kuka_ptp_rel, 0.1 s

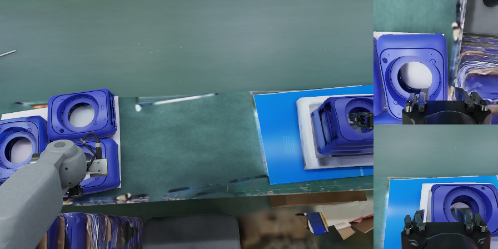R joints -66 -68 -5 101 131 -28 -32, 444 -491 263, 45 1 -89, 2 -100 -1, 61. L joints 73 72 -26 -125 -68 19 42, 314 337 136, 0 22 -97, -100 -9 -2, 48. Camera 182 14 1045, 32 -2 -95, -5 -100 0

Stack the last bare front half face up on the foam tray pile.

R: PTP_REL {A1 -0.08, A2 0.06, A3 0.01, A4 0.08, A5 0.07, A6 0.11, A7 0.09}
R: GRIP(62.6)
L: GRIP(48.4)
